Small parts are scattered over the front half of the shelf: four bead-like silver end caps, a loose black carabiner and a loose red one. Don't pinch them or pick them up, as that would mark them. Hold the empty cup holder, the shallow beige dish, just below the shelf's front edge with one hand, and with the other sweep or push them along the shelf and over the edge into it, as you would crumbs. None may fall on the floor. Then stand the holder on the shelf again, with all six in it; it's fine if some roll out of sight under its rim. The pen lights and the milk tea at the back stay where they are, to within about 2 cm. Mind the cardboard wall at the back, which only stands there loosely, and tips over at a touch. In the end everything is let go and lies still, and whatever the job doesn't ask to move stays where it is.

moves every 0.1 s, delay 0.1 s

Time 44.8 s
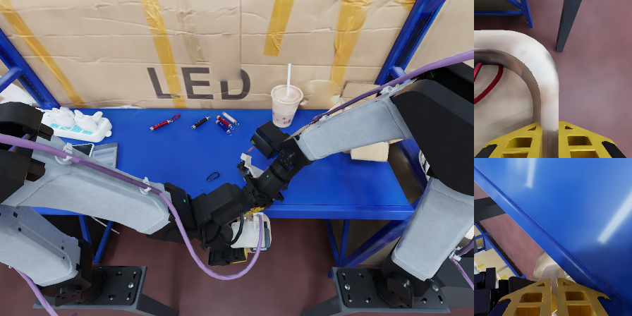C551 R501634315441575469570566526000 L503641293551586494497495400005

R480470532506502501500 L495511503503499504495
R479482534504502499500 L494511499503499503495
R481497531500502496500 L492511495503499503495
R479502536500503496500 L490511492503499503495
R485499530501503497500 L490511492503499503495
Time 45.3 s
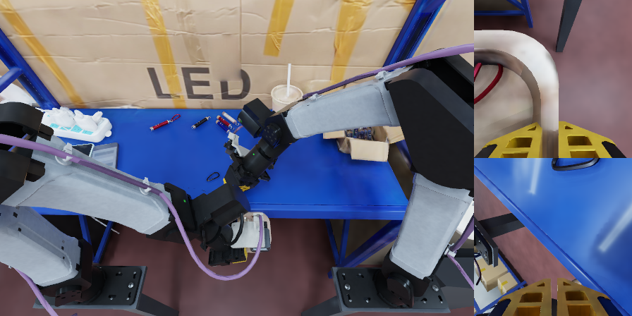C551 R490627327439574472569567528000 L503641293551586495497496400005

R484496532502503498500 L487510488502499503495
R482496535502503498500 L485510484
R476497542502503498500 L482509481
R483498532502503497500 L485509481
R484498531501503497500 L481509482498502502495
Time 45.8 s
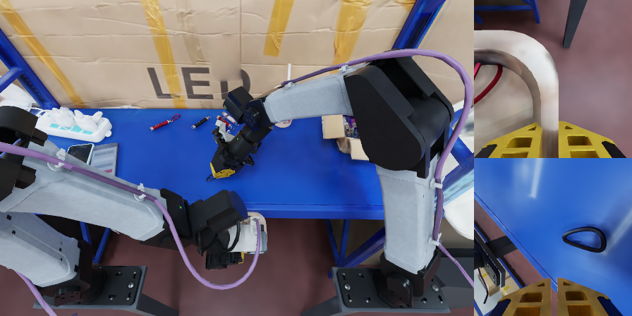C551 R481627340438574474569567528000 L500642293549587501501501400005

R484498532501503497500 L476510482497502501495
R479499539501503497500 L472511481497503501495
R483505533501503497500 L464511481496504501495
R489510525500503496500 L458511483496505500495
R495511516500503496500 L461511484496505500495
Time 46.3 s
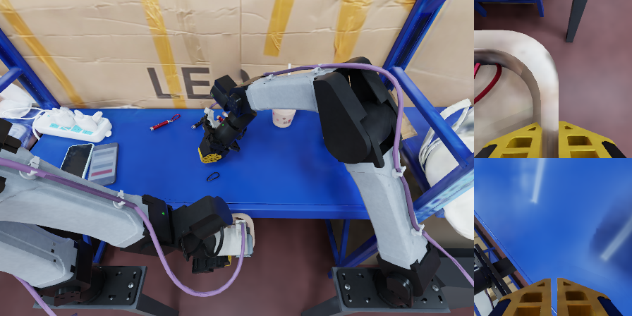C551 R473628351438574475569567527000 L490643293549587504505502400005

R498513510501502497500 L466510483496507500495
R500513507502502497500 L470508485496508501495
R500513505502502498500 L475508488496508501495
R501516504502502498500 L479509491495508502495
R501519503502502498500 L484511496496507503496
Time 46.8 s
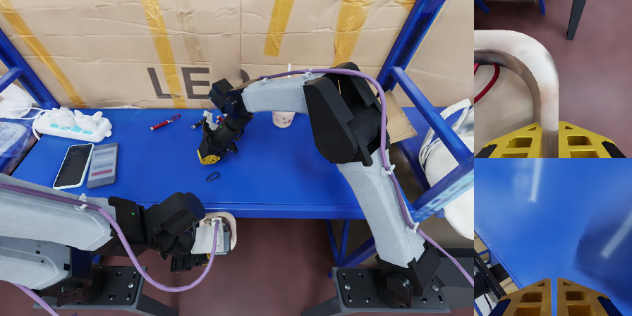C551 R473631351439575473570567524000 L482643294552586502503501400005

R500519503503502498500 L485511499497506504496
R499515500504502499500 L487511503498504504496
R499511496504501500500 L488511507499502505496
R499505492505501500500 L490511506499500505496
R501503488505501499500 L491510505501499505496
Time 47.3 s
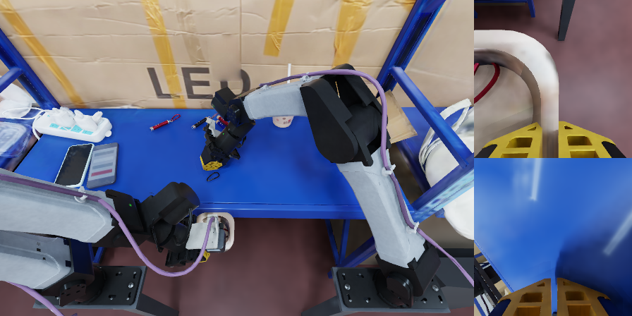C551 R474635350438574474570568523000 L480643294553585495497495400005

R502503483504501497500 L495509503503499505496
R502503478503501496500 L497509502503499505496
R501503476503501496500 L497508502503499505496
R501503475503501496500 L497508502503499505496
R501503476503501496500 L498507502503499504496
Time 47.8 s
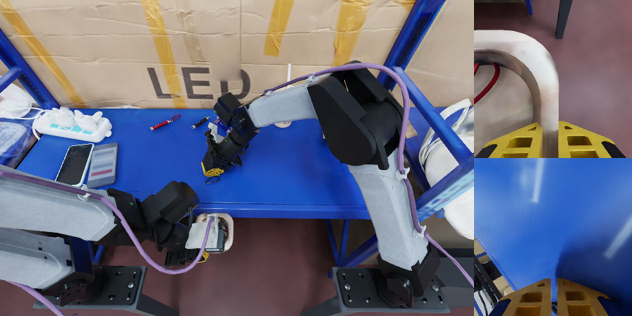C551 R476635342437573474569568524000 L480643294552585494497495400005

R502503477503501496500 L498507502503499504496
R502503478503501496500 L498507502503499504496
R502502478504501497500 L498507502503499504496
R502502478504501497500 L498507502503499504496
R503502477504501497500 L498507502503499503496
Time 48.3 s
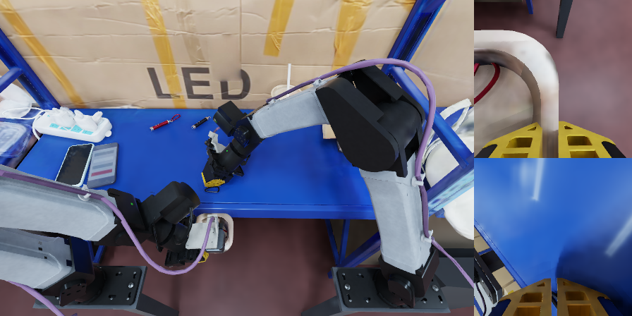C551 R477635334437573474569568524000 L480644294551586495497496400005

R502502478503501496500 L498506502502499503496
R502502478503501496500 L498506502502499503496
R502502479504502497500 L498506502502499503495
R503502478504502497500 L498506502502499503495
R502502485504502497500 L498506502502499503495
